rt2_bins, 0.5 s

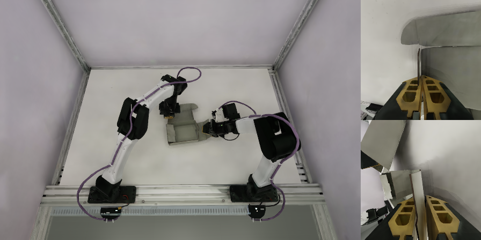R 301 -111 24, 18 70 -70, 0 -71 -71, 9. L 378 72 40, -8 13 -99, 3 -99 -14, 1. Camera -157 11 955, 49 0 -87, -1 -100 0

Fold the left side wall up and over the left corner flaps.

0 128 128 128 128 128 128 233 128 128 127 128 128 128 255
